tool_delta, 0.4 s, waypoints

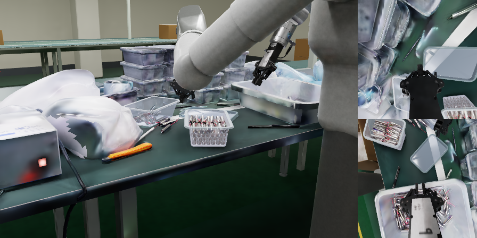R 259 197 1105, -47 85 -22, -33 6 94, 13. L 12 267 1135, -7 93 35, 90 22 -39, 0. Camera 315, 0 28 96, 100 0 0

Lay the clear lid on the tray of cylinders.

R522481579536476480487 L497496517498492504500
